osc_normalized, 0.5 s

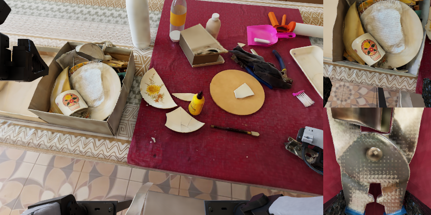R 155 -483 17, -1 0 -100, 83 -56 -1, 56. L 272 270 306, 45 -2 -89, -2 -100 1, 94. Camera 59 -4 561, 45 0 -89, 0 -100 0

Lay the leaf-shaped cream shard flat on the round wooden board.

[-0.003, -0.004, 0.021, -0.011, 0.010, 0.005, -0.67, 0.000, 0.000, 0.000, 0.000, 0.000, 0.000, -1.00]
